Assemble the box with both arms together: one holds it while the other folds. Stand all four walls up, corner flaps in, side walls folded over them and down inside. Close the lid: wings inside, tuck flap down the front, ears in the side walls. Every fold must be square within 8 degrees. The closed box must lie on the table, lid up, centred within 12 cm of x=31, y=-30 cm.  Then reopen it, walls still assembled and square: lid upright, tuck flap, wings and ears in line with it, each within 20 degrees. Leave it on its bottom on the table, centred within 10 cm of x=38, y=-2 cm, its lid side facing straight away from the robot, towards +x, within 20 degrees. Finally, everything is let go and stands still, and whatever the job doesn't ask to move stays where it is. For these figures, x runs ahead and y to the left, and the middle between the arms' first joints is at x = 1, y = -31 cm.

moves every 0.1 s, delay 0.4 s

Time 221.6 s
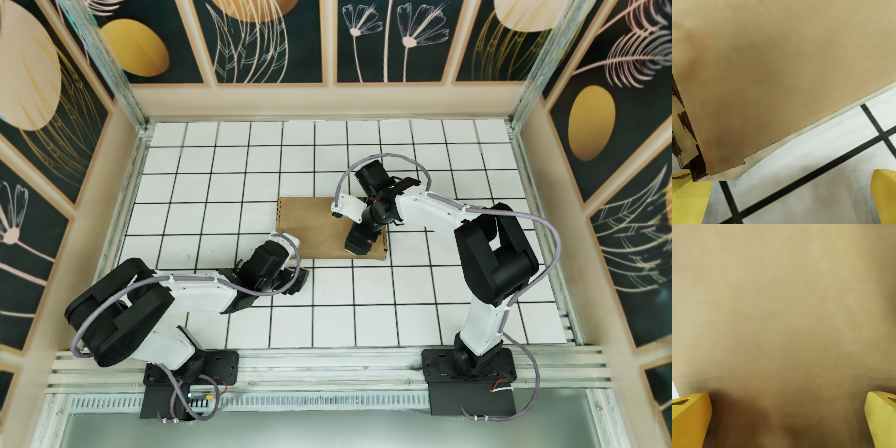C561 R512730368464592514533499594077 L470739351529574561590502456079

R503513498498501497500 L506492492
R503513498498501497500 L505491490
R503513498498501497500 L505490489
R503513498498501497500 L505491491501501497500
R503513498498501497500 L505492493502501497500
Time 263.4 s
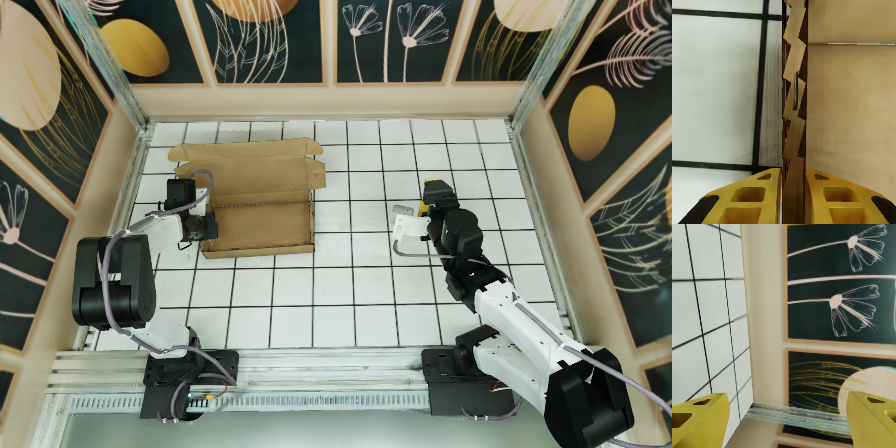C561 R549689373483521596499402522059 L413737374497589546600499509008

L480486525509506503500
L480486525509505503500
L481486525508505504500
L482486525508505504500
L487486525508505504500
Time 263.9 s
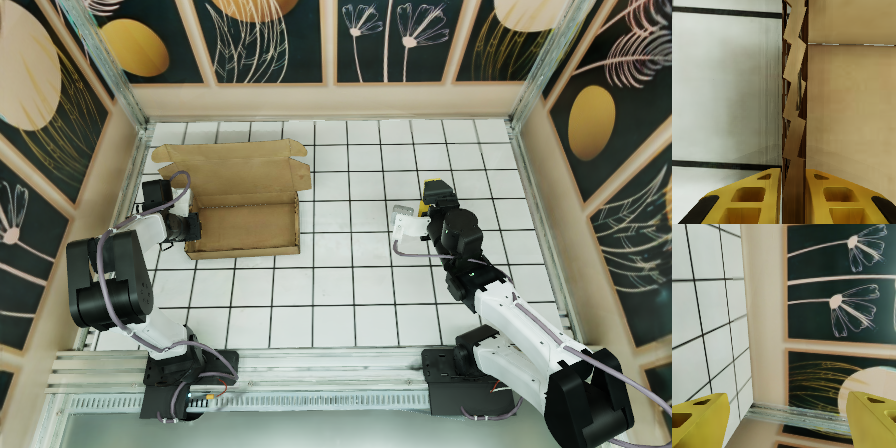C561 R549689373483521596499402522059 L404737374499589547600497508008

L488486525509504504500
L487486524509504504500
L489486524509504504500
L489486524509503504500
L491486525509503504500
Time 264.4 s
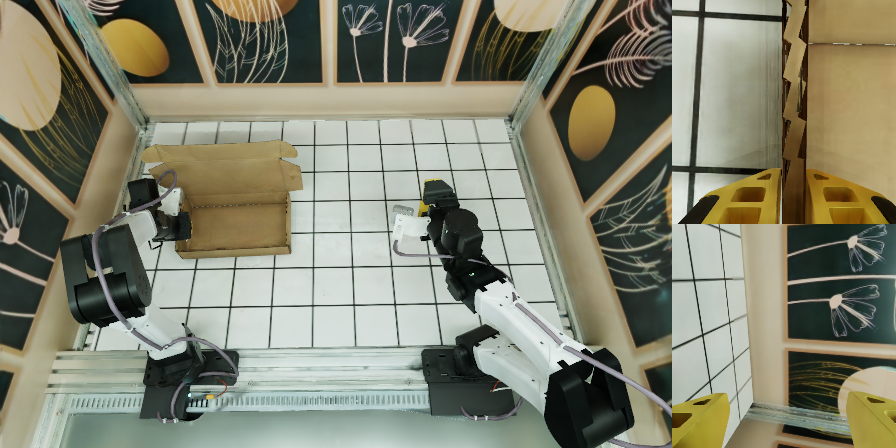C561 R549689373483521596499402522059 L400737374500589546600496507008

L491488525509503504500
L491490525509503505500
L492492525509503505500
L492494524509503505500
L492494523508503505500
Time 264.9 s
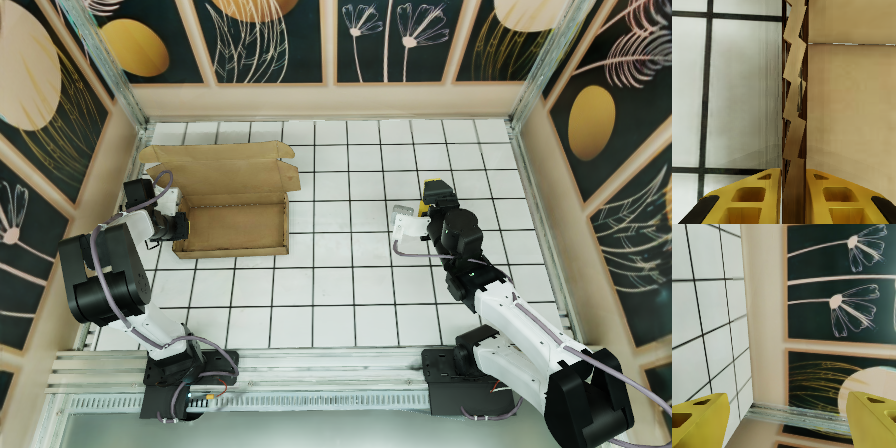C561 R549689373483521596499402522059 L398737374501589546600496506008

L492494523508503505500
L492494523508503505500
L492494524508503505500
L492494523508503505500
L492494523508503505500
L492494523508503505500
L492494524508503505500
L492494523508503505500
L492494523508503505500
L492494523508503505500
L492494523508503505500
L492494523508503505500
L500500500500500500500
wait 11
L499500502501500500507
L499500502501500500507
L500498504501501500505
L502488515507502501500
L502484520509503501500
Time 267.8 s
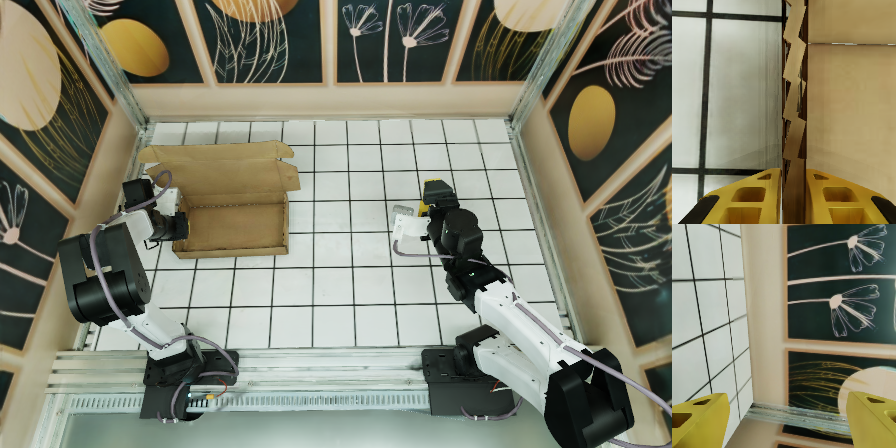C561 R549689373483521596499402522059 L398739372501590543600495507012

L501484520509502501500
L501485519509502501512
L501485518508502501512
L501486515507502500507
L501489511505501500500
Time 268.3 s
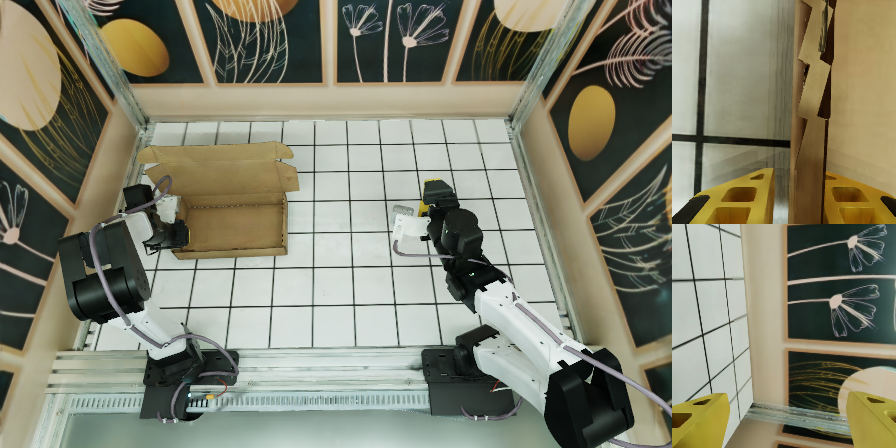C561 R549689373483521596499402522059 L397741369500592540600496509017

L501492506503501500500
L501496502
L501487499501500500509
L500478496500500500509
L501466492499500500513
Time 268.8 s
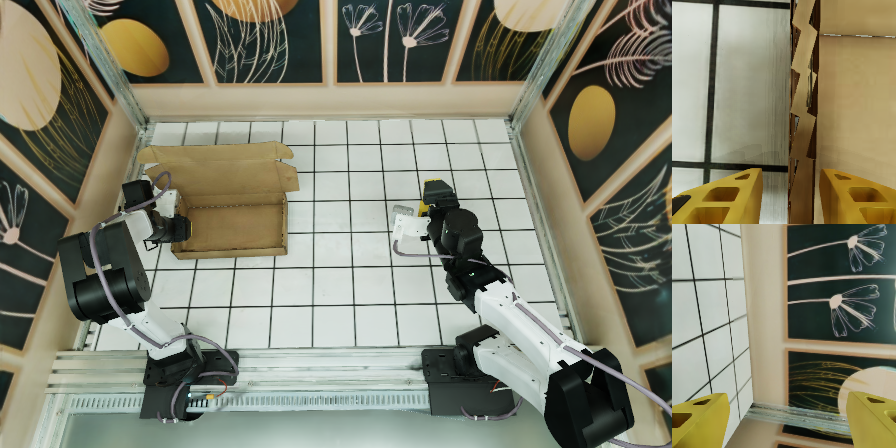C561 R549689373483521596499402522059 L397738373500589545600496507027

L502461486497500499508
L503473482494500498500
L502477476496500498506
L500479473499500499506
L500485475
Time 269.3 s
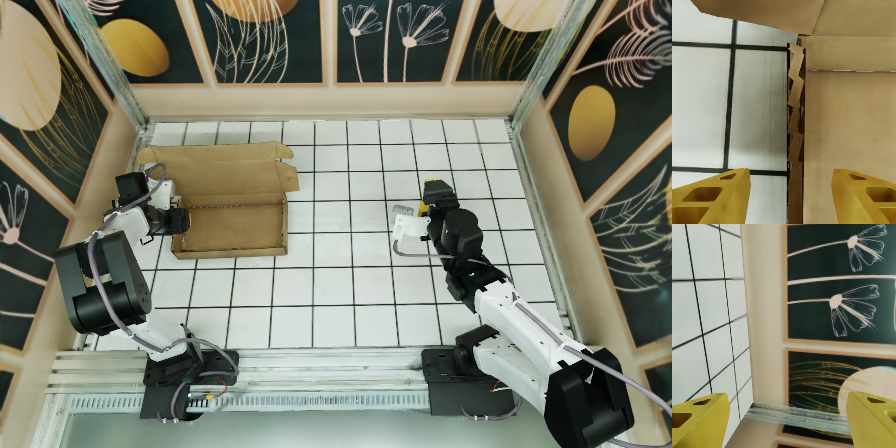C561 R549689373483521596499402522059 L397724376498585552600498507043

L496487472501500500506
L495495468500500500506
L494499465499500500500
L498507471497501499500
L500512474496502498505
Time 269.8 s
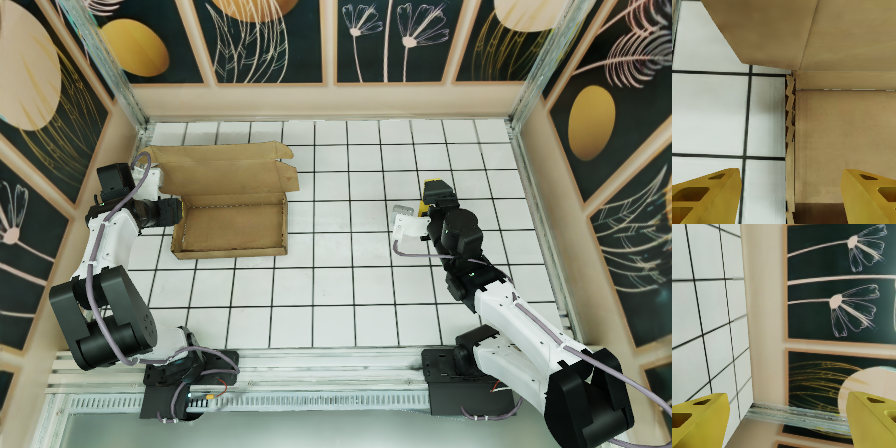C561 R549689373483521596499402522059 L396710372497580560600499506053

L500517475495502497505
L499516474495501497500
L500513477496501498500
L502513479496501498500
L502515480495501497500
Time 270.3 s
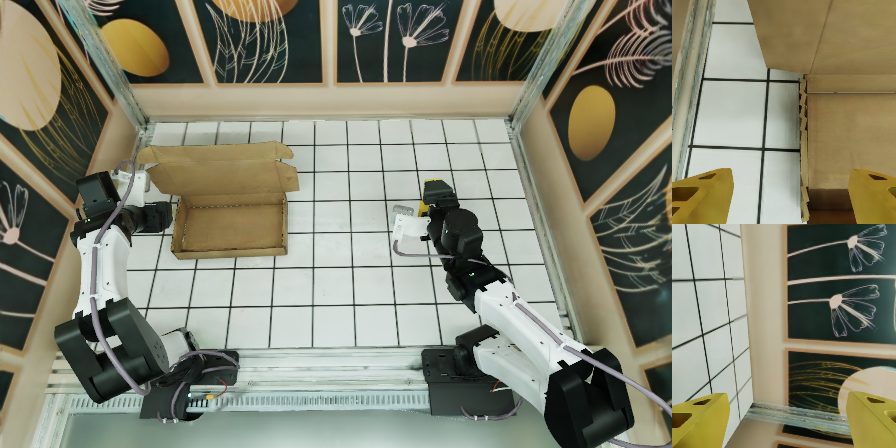C561 R549689373483521596499402522059 L393704365495576565600501506059

L501516480495501497500
L501517481495500497500
L502518482495500497500
L503518485494501497500
L503519487494500497500
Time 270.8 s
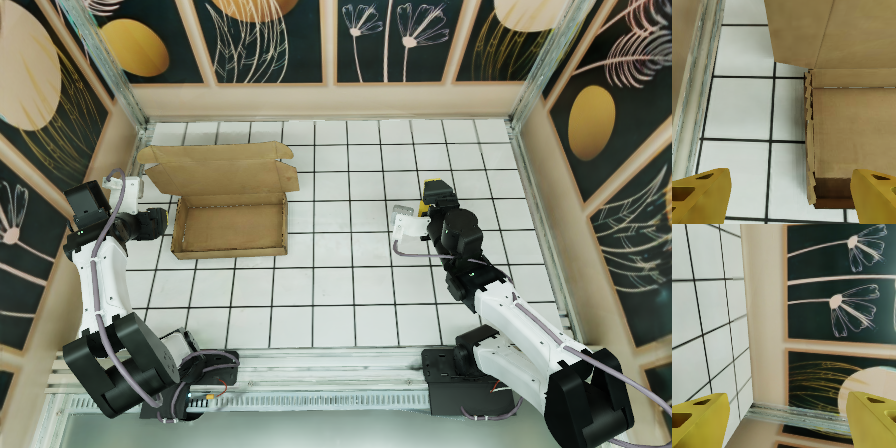C561 R549689373483521596499402522059 L392702362494573568600502506059

L503520488493500496500
L503520488493500496500
L503520488493500496500
L503519489494500497500
L503518490494500497500
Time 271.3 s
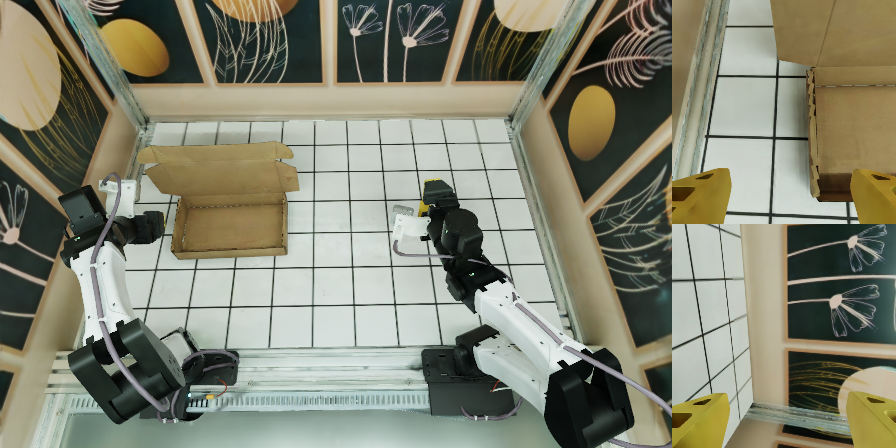C561 R549689373483521596499402522059 L392701361494573569600503505059

L503512494496500498500
L501506497
L500503499
L500503500
L499502500
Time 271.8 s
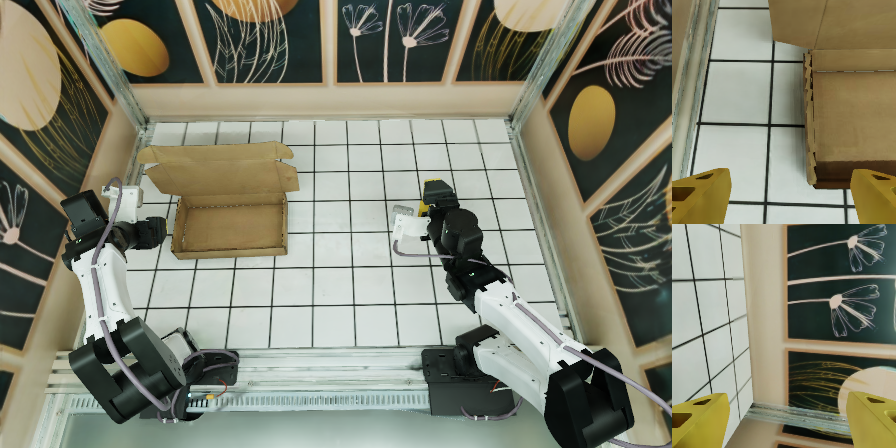C561 R549689373483521596499402522059 L393705358496576565600501505059

hold
hold
hold
hold
hold
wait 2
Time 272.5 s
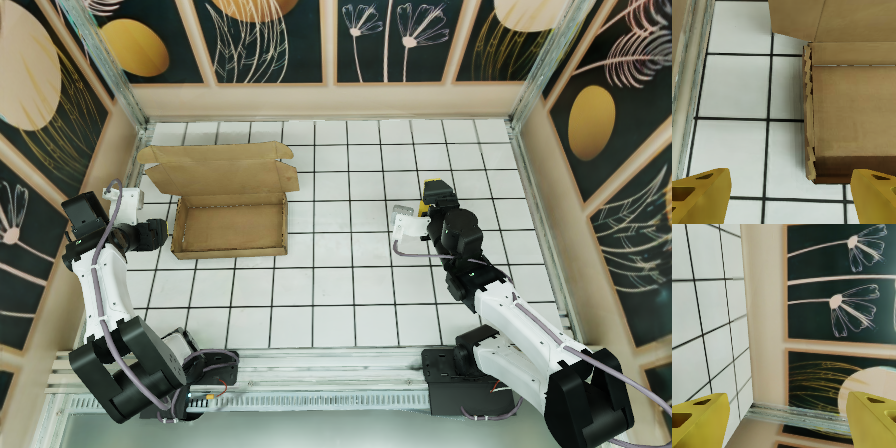C561 R549689373483521596499402522059 L392706357496576564600500505059

R489498507495496504500
R479497513489492508500
R469493519485488513500
R463487520483486516500
R463489518482486517500
R462494516480485517500
R462499514478484517505
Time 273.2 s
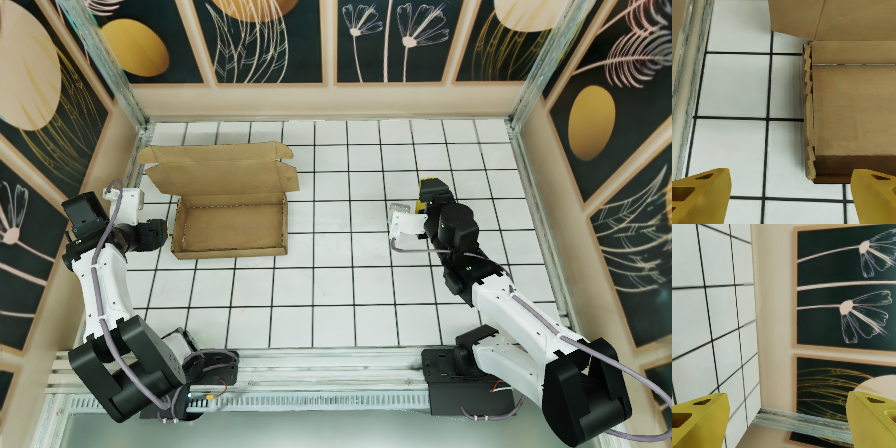C561 R544689378476529593502405531059 L392706357497577564600500505059

R462499513477484517505
R461497512477484517500
R461496510477484517500
R461497509477484517500
R461498508477484517500
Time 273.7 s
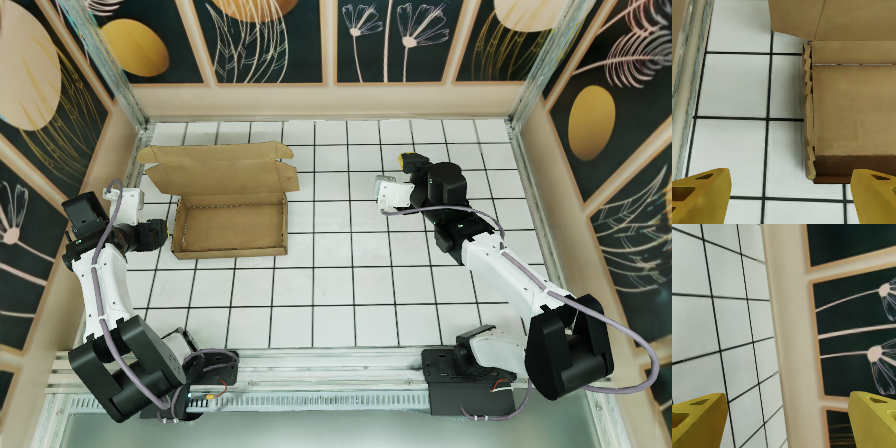C561 R532687387458540581511413549063 L392706357497577564600500505059

R461498507476484517500
R461498505476484517500
R461497503476484517500
R460498501475484517500
R459499498474484516505
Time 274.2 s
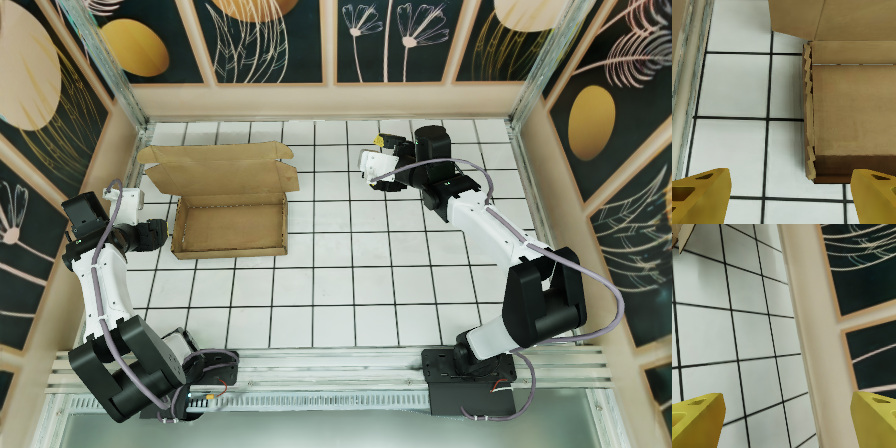C561 R516685395436547560515431571063 L392706357497577564600500505059

R458500495474483516505
R458500492474483516500
R455500488474482516500
R456499485475483515500
R462498485477484514500
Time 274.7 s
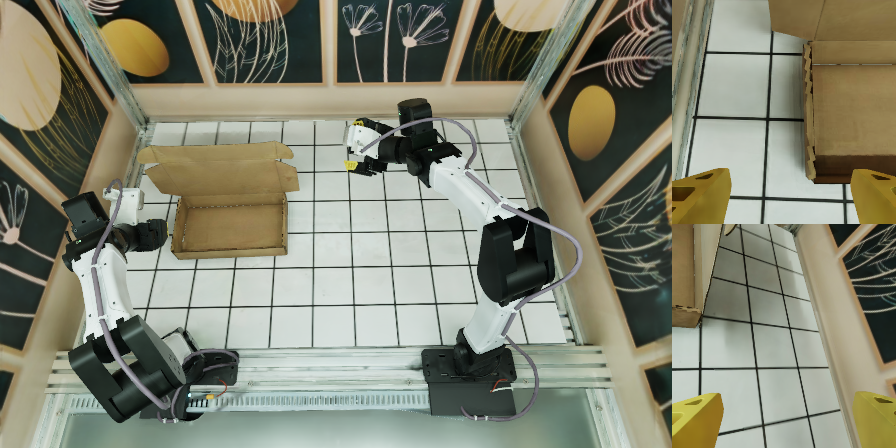C561 R504684401421545541515449585067 L392706357497577564600500505059

R469498485479486512500
R479498487483490509500
R482498488485491507500
R483496488487491506500
R482496490489491506500
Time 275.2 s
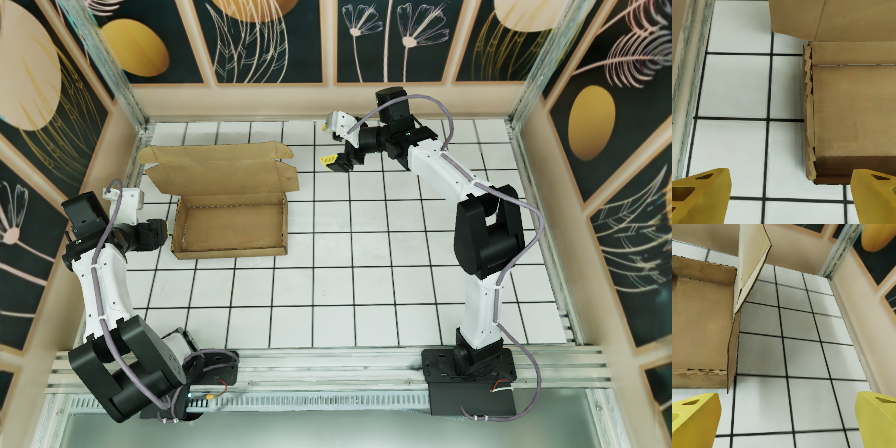C561 R488685401409537517506472596067 L392706357496576564600500505059

R484498490489492506500
R485500490489492505500
R485499492490493505500
R485497493491493506500
R487497493493493505500
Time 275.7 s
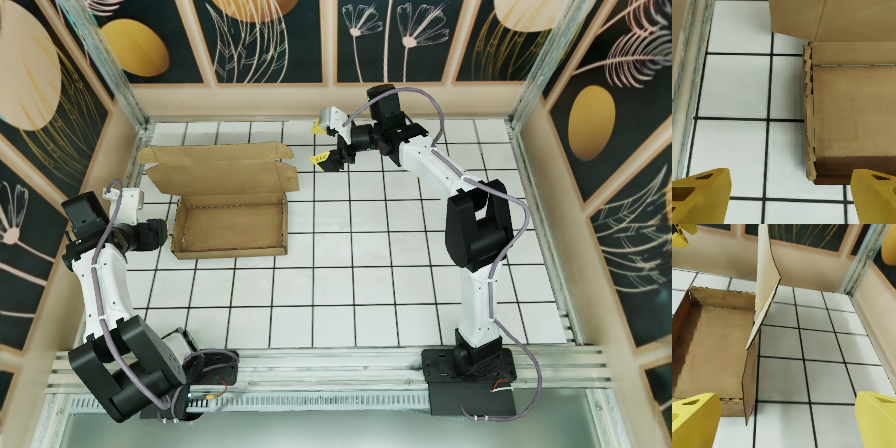C561 R484684399406533508502481598067 L392706357496576564600500505059

R490497493494494504500
R492497494495495503500
R494497494496495503500
R494498495496495502500
R494498495497495502500
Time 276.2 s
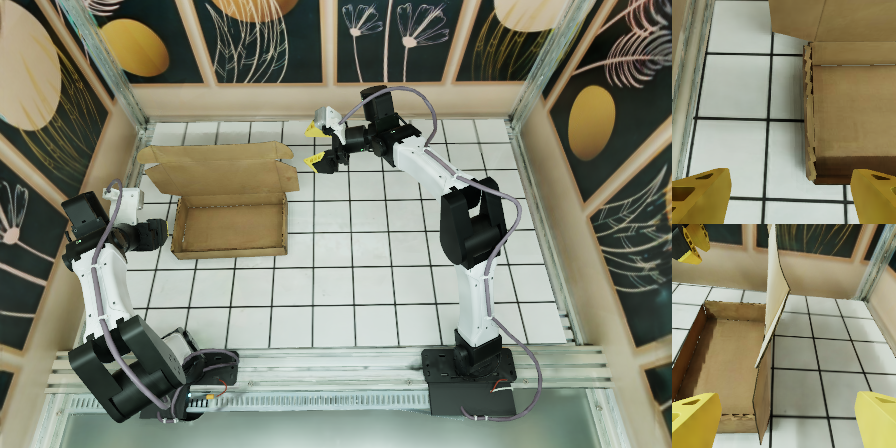C561 R481685399405530504500487599067 L392706357496576564600500505059

R494499495496496502500
R496501494496497501500
R498503495496498500500
R499502497
R500502499
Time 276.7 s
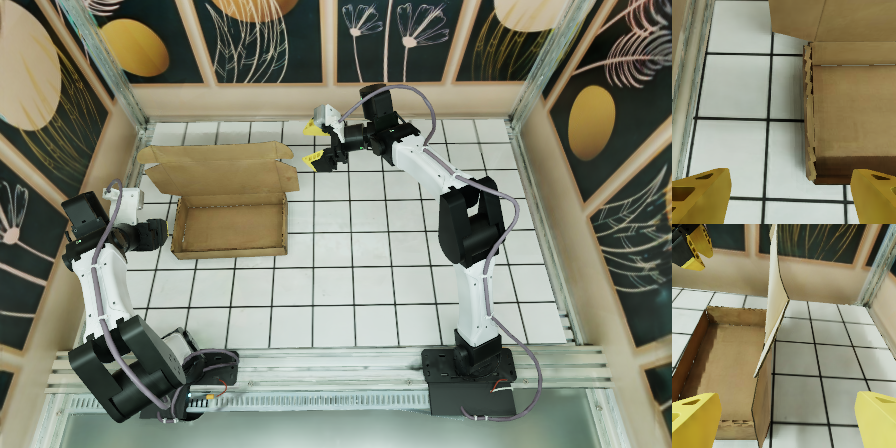C561 R480683398404528501498488599067 L392706357496576564600500505059

hold
hold
hold
hold
hold
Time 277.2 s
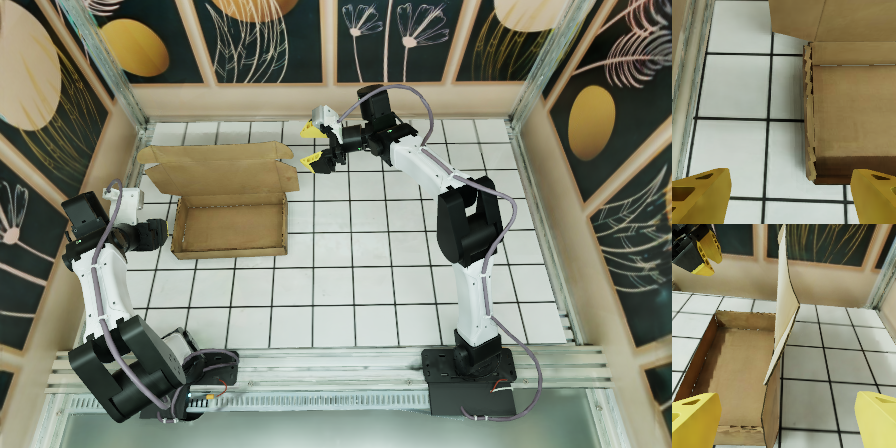C561 R479684397404527499496490599067 L392706357496576564600500505059

hold
hold
R485501500499500500495
R473502498498500500495
R465503497
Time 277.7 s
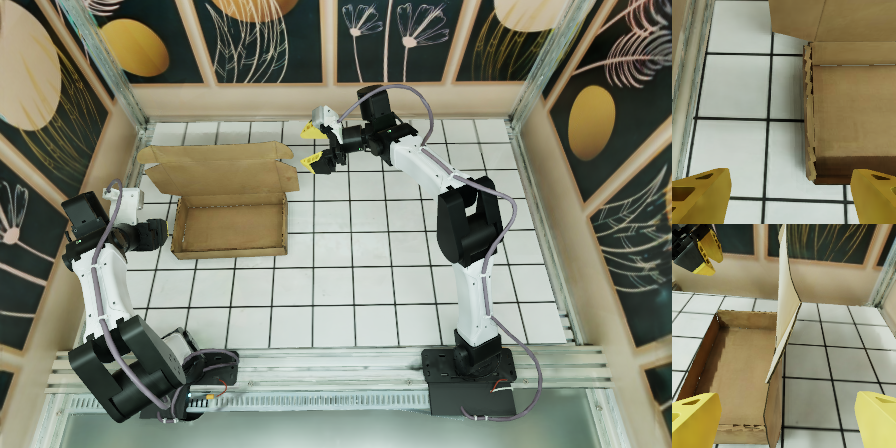C561 R479684397404528499496491599067 L392706358496576564600500505059

R471504499498502499500
R477502506500504500489
R483499511501505500489
R485498512501505500494
R487498512501505500500
R488500509501504500500
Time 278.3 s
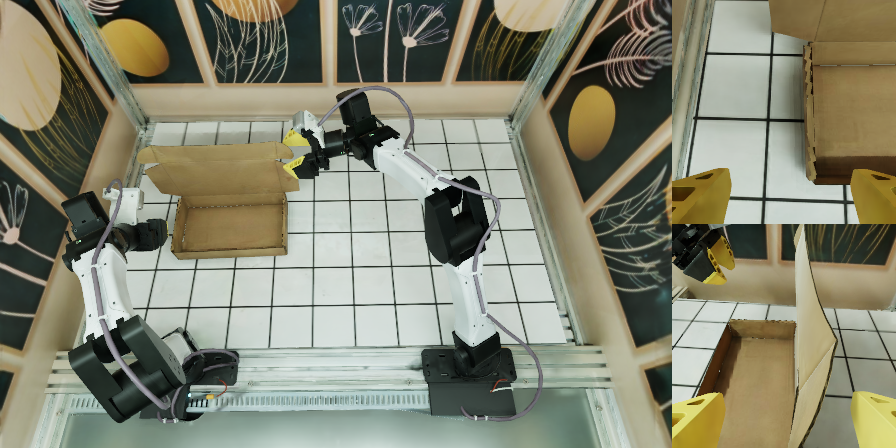C561 R467686393404528492491497600056 L392706358496576564600500505059

R489501507501504500500
R490502507501504500488
R491501508502504500488
R490499508502504500493
R492499508503504500500
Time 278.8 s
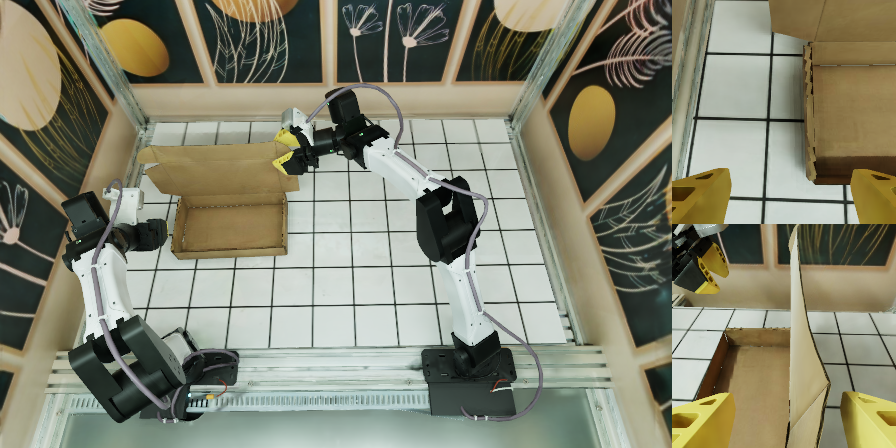C561 R463685394404528493493500600053 L392706358496576564600500505059

R495499508503503500486
R497500508503503500487
R499501509503504500493
R500502508502504500500
R500502507502504500500
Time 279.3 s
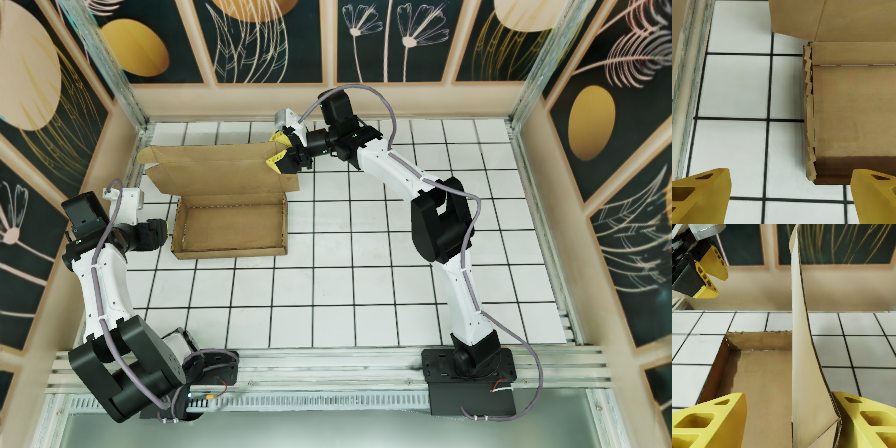C561 R460685394404528493493501600032 L392706358496576564600500505059

R500502507503503500500
R500502505502502500487
R500502503501501500487
R500503501501500500493
R501503500
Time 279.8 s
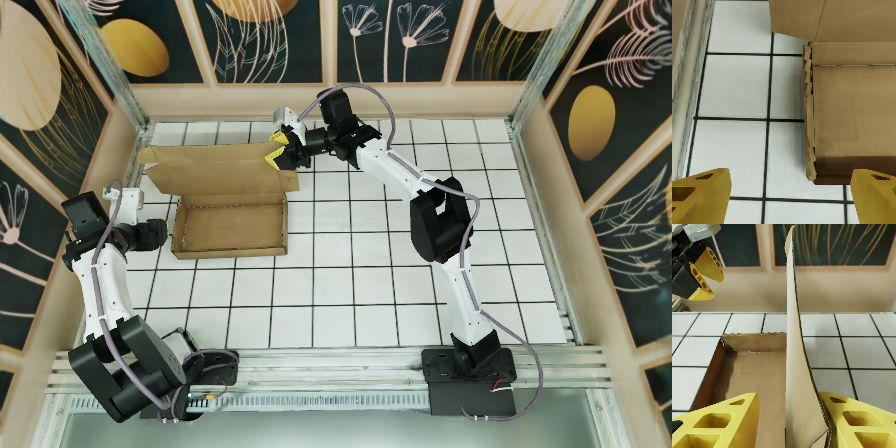C561 R459685395404528495495500600028 L392706358496576564600500505059

R501503500
R501504500
R501504500499500499493
R501504499499500499493
R501503499
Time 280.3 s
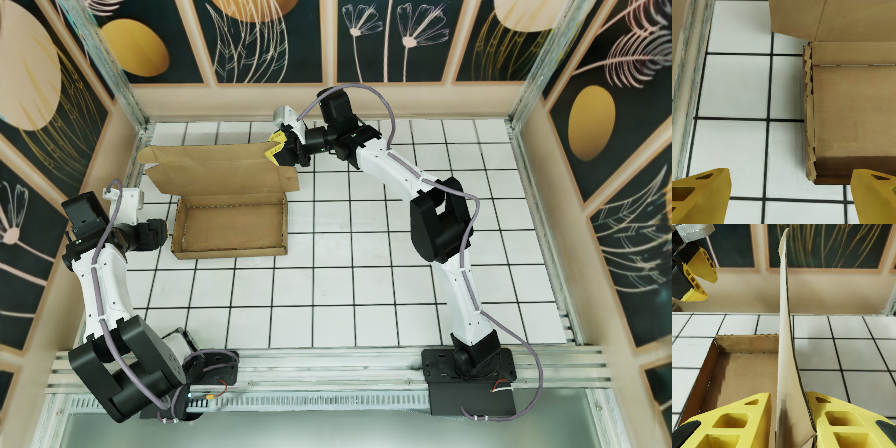C561 R459685396404527497496498600016 L392706358496576564600500505059

R501502499
hold
hold
R500500499500500500493
R500500499500500500493
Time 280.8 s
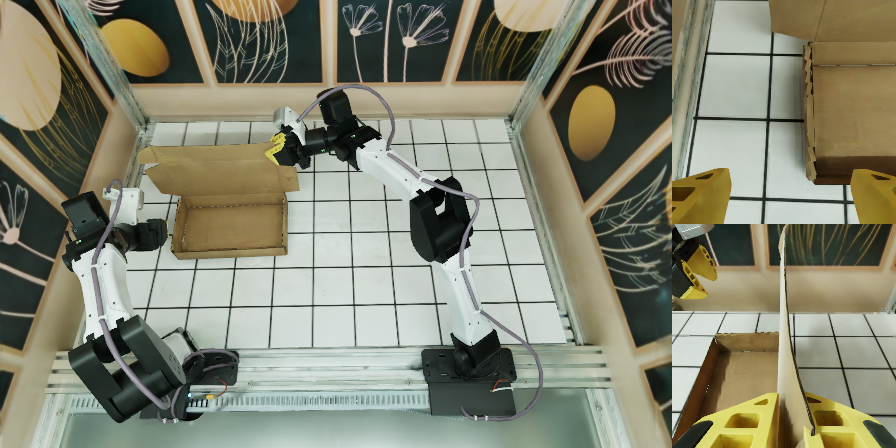C561 R459686396404528496496499600008 L392706358496576564600500505059

hold
hold
hold
hold
hold
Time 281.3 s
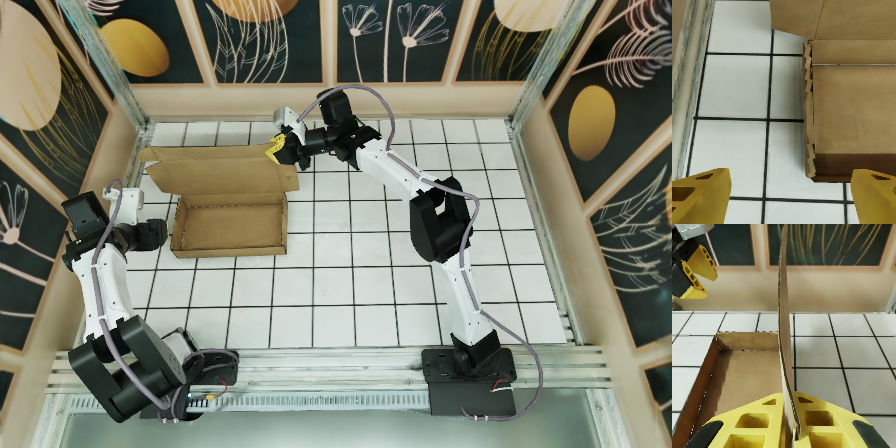C561 R459686396404528496496499600001 L392706358496576564600500505059

hold
hold
hold
R501500500499500500516
R501500500499500499516
R500499500499500500512
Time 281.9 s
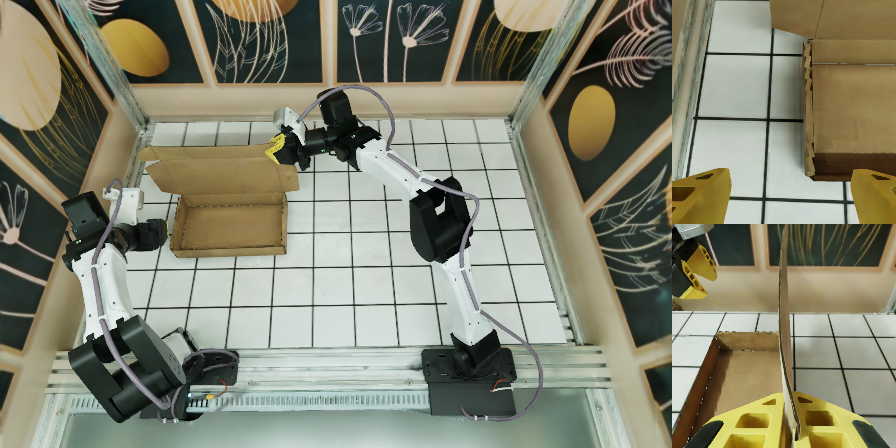C561 R459686396404527497496498600001 L392706358496576564600500505059

R500495500
R500494501
R499494501
R499494500501500501517
R499494500502500501517
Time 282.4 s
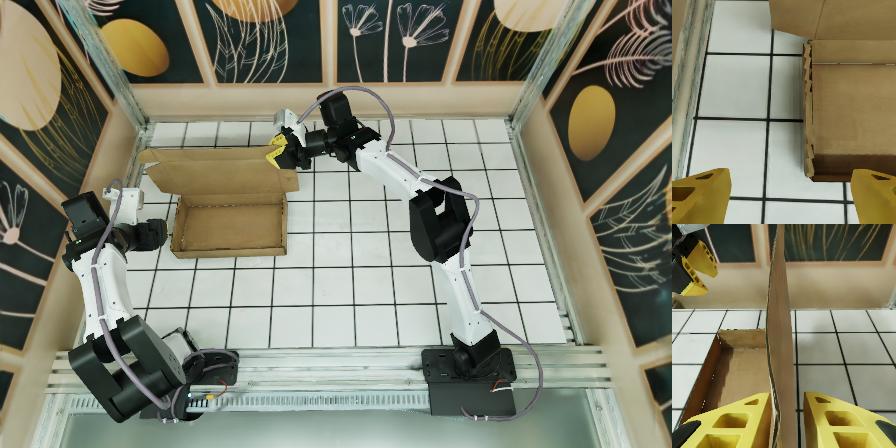C561 R459687396404529496496500600016 L392706358496576564600500505059

R499494501502500501509
R500495501
R500494501
R500495501
R499495500501500501516
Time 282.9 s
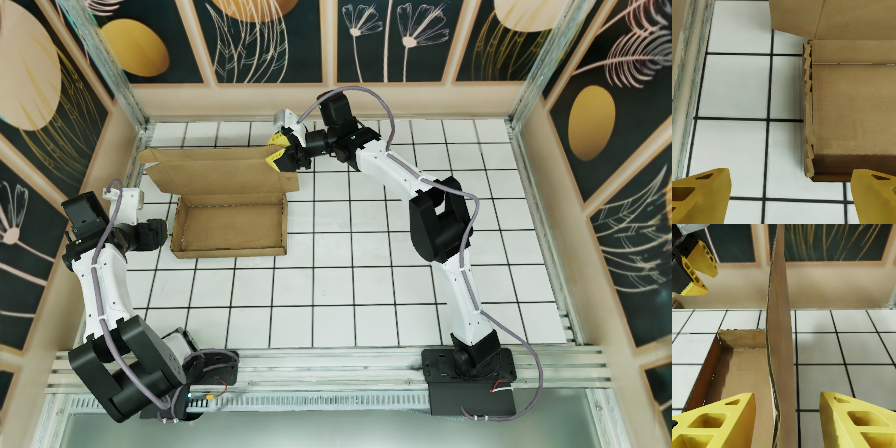C561 R459687396404529496496500600032 L392706358496576564600500505059

R499495500501500501516
R499495501501500501509
R500495501
R500495501
R500497500
R515496500501500500515
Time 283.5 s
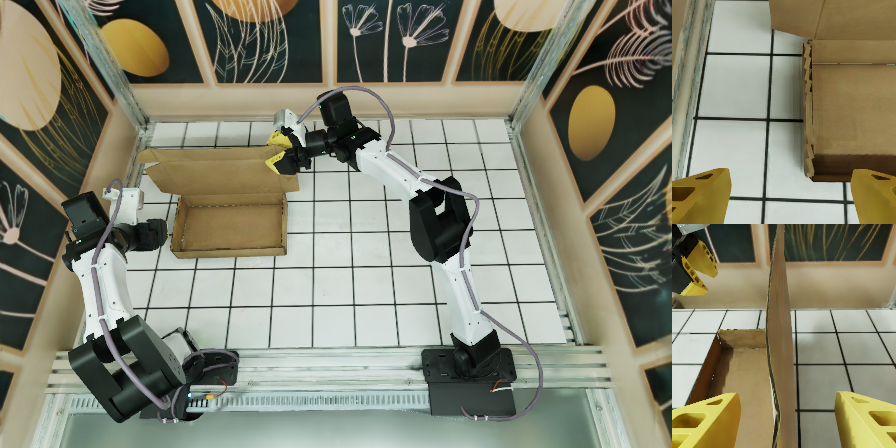C561 R459687396404529496496500600048 L392706358496576564600500505059

R529494500501500500515
R527495498500499500508
R537491497500499501506
R541488493500497501506
R546489488499496501500
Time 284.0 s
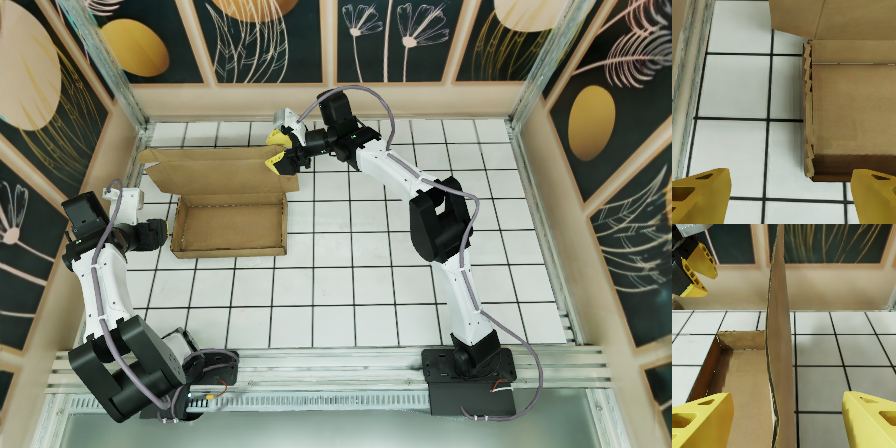C561 R460687396404529497497500600062 L392706358496576564600500505059

R549488485499495501500
R548491482498495500500
R542494479497495500500
R534497478497494500500
R527500476496494500500
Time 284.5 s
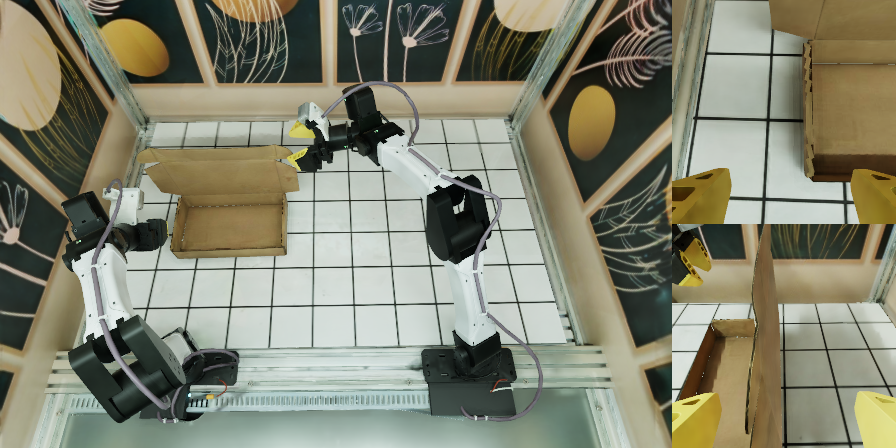C561 R478683400404528501500497600067 L392706358496576564600500505059

R522501477496494501500
R520501477495495501500
R517499479495495501500
R515498480496496501500
R514498481496496501500
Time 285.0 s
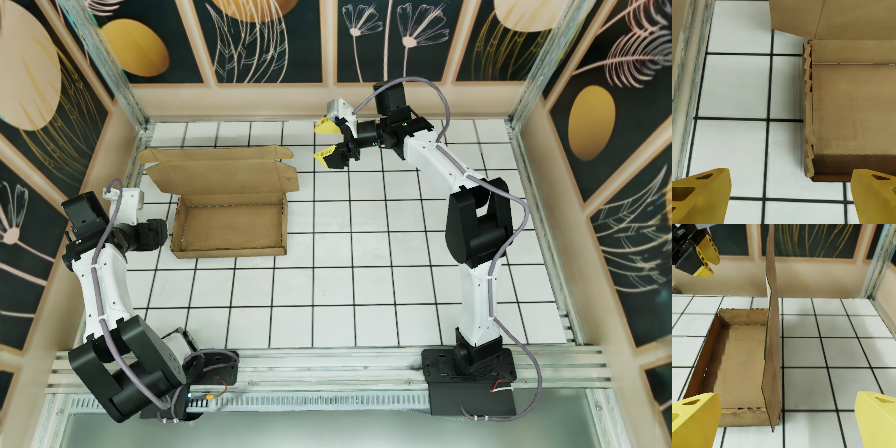C561 R489681398404529501499495600067 L392706358496576564600500505059

R514498481496496501500
R514498481495496501500
R513499482495496501500
R510500482495496501500
R507500483495496501500
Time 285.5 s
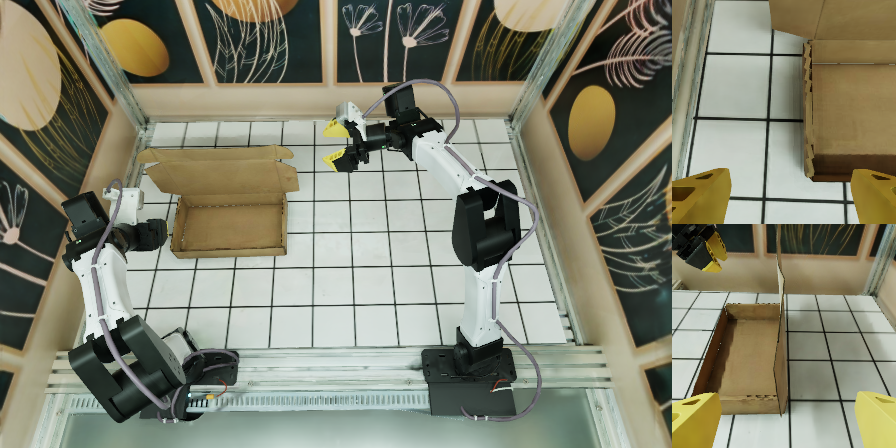C561 R493681396404529500499495600067 L392706358496576564600500505059

R506500483495496501500
R506500483494497502500
R506499484495497502500
R504498487496497502500
R502497493497498501500
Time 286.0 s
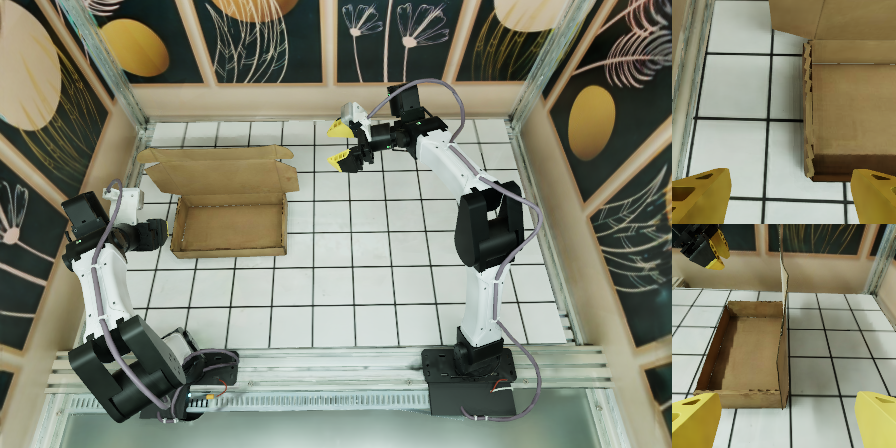C561 R495681395404529499498495600067 L392706358496576564600500505059

R501500496
hold
hold
hold
hold
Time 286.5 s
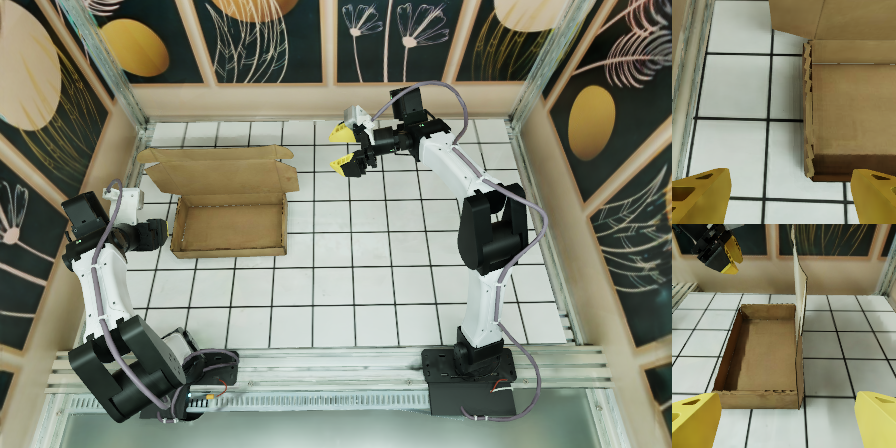C561 R496680391404528496495499600067 L392706358496576564600500505059

hold
hold
hold
hold
hold
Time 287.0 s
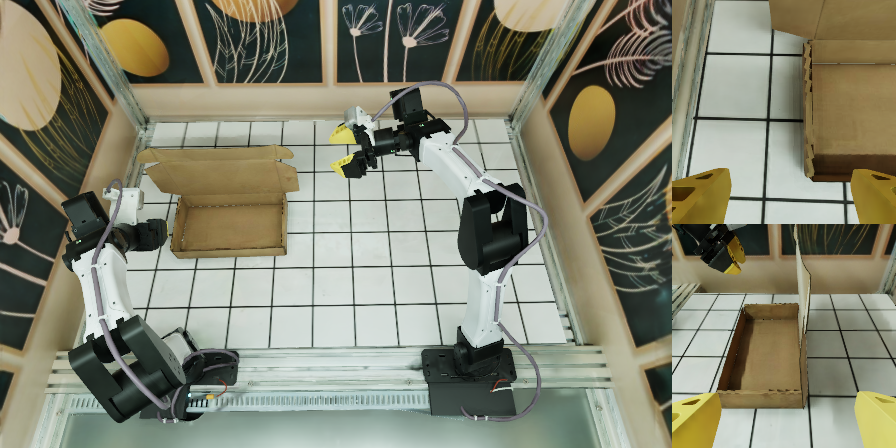C561 R496681391404528495495500600067 L392706358496576564600500505059

hold
hold
hold
hold
hold
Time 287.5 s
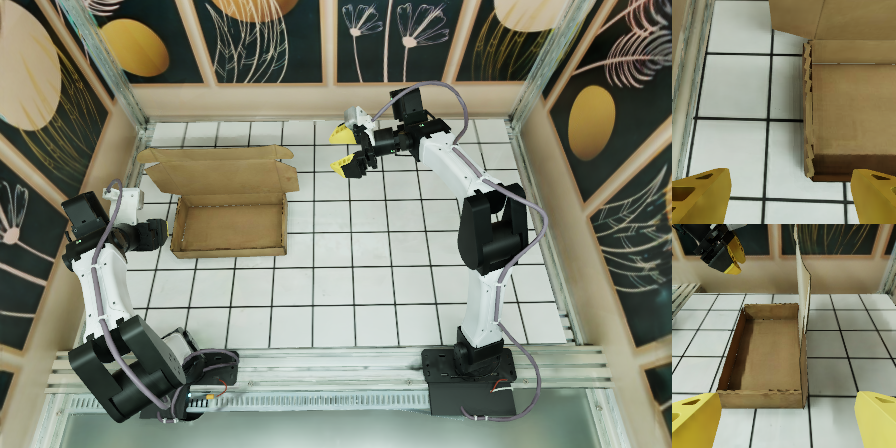C561 R496681391404528495495500600067 L392706358496576564600500505059

done
